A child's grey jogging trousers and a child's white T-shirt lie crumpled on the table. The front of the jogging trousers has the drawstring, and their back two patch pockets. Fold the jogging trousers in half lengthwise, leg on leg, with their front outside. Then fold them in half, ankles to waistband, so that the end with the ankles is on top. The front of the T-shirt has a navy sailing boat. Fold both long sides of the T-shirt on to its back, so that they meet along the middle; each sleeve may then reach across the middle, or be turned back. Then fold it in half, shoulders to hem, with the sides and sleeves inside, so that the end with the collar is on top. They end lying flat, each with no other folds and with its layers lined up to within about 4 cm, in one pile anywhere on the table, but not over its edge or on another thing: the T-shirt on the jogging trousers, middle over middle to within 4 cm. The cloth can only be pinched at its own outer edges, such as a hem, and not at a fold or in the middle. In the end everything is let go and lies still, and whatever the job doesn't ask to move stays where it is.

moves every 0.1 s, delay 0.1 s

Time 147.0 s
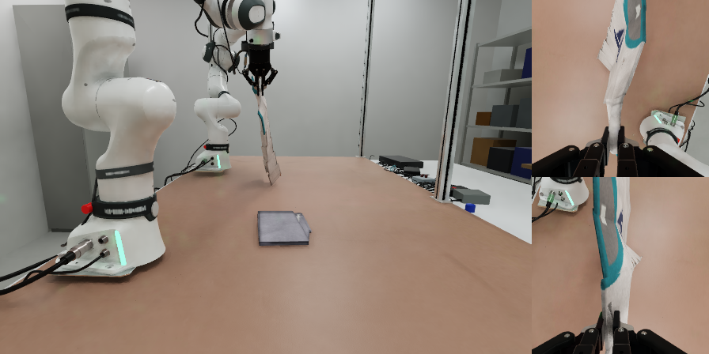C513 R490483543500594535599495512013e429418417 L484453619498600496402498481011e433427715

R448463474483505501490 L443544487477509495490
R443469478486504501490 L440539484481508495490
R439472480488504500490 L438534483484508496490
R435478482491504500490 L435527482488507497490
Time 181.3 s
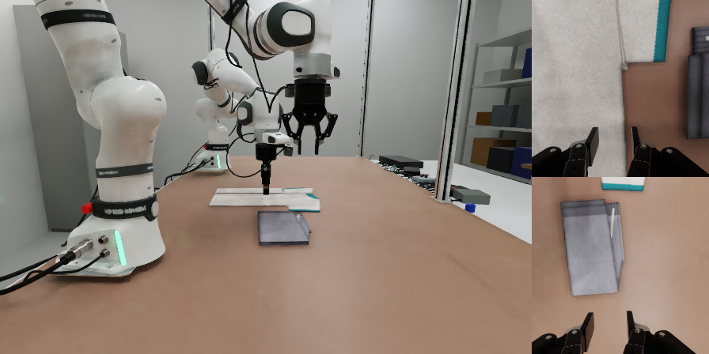C513 R526529440500600500600500498040e424419396 L500577515500600500498500400039e443455605

L505522496500497499500
L505519495500497499500
L504517495500497499500
L504516494500497500500
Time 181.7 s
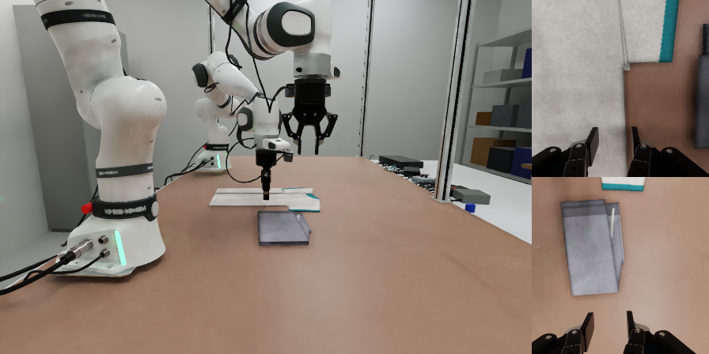C513 R526529440500600500600500498040e424419396 L500581516500600500499500400039e444457604

L504516494500497500500
L504514494500497500500
L505511493500497499500
L505509493
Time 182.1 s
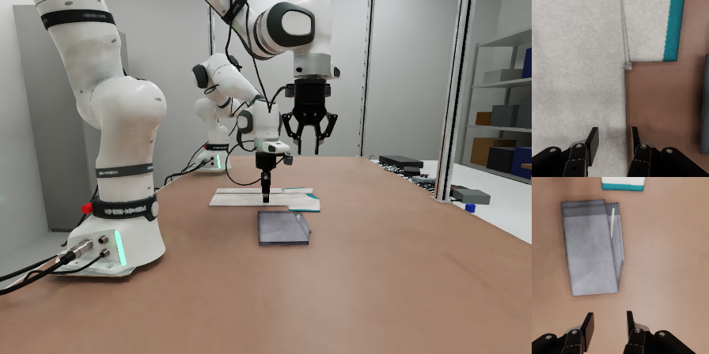C513 R526529440500600500600500498040e424419396 L500583516500600500500500400039e444458604

L504508493
L504507493
L504507493
L504507493
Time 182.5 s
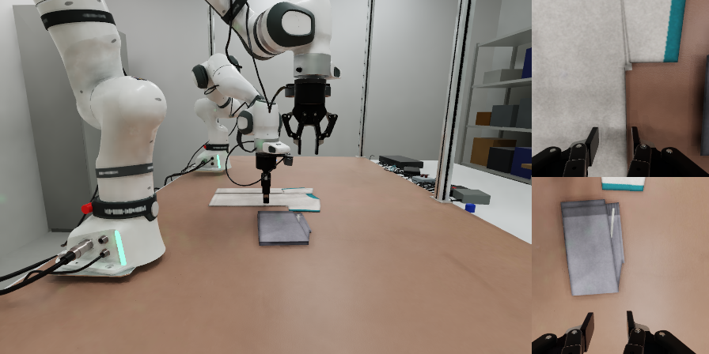C513 R526529440500600500600500498040e424419396 L500584516500600500501500400039e444459603

L504505494501498499460
L503503495501499500460
L502501498501500500461
L501499500501500500477
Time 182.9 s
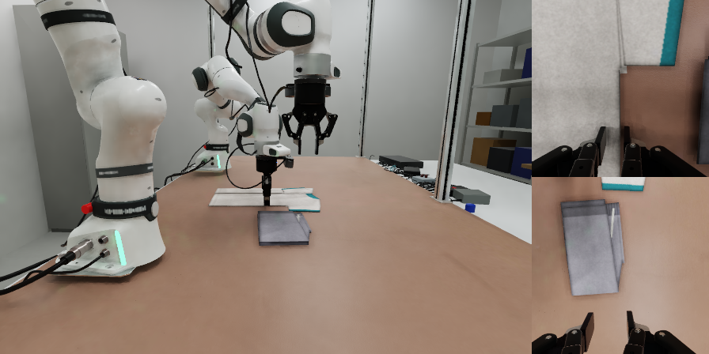C513 R526529440500600500600500498040e424419396 L501586514501600500502500400011e444461602

L500497503501500501488
L499497504501500501488
L499498504501500501488
L499498503
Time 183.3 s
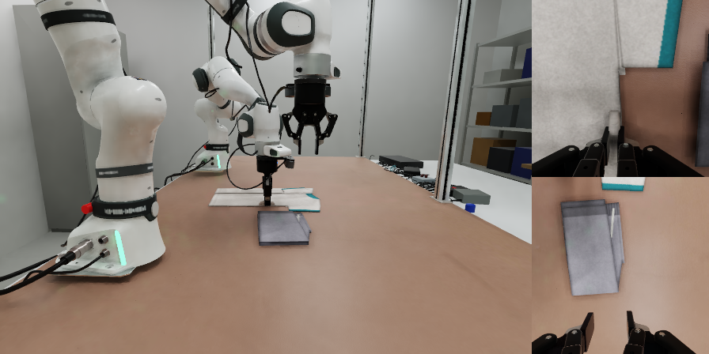C513 R526529440500600500600500498040e424419396 L501586514500600500502500400011e444462602

L499498502
L499498501
L499498501
L499498501
L499498501
L499498501
L499498501
L499498501
hold
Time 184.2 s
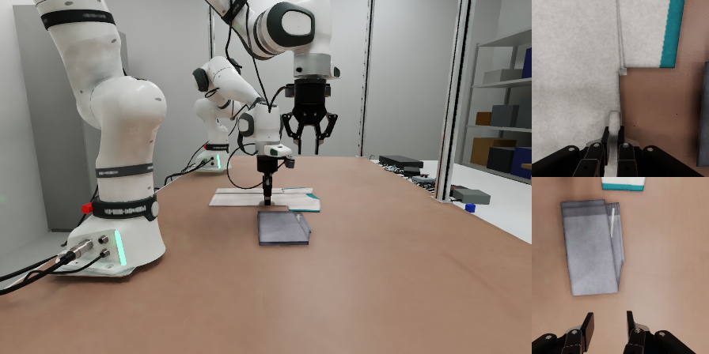C513 R526529440500600500600500498040e424419396 L501585514500600501502501400011e444461602

hold
hold
hold
hold
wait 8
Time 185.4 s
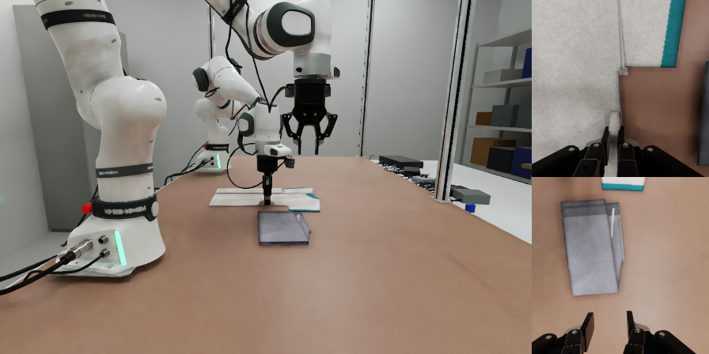C513 R526529440500600500600500498040e424419396 L501585514500600501502501400012e444461602

hold
L500497501
L500494501
L500477506
L501460511
L501440521496500499490
L500427529493501499490
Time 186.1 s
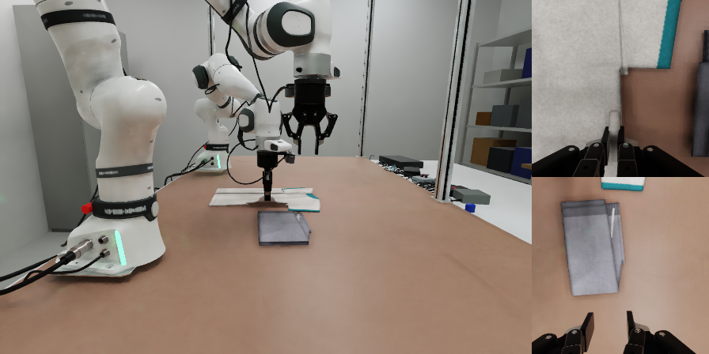C513 R526529440500600500600500498040e424419396 L502577515500600499503499400012e444454606

L498427541484501499490
L497432550477501499490
L494452560469501499490
L489469561466500501490
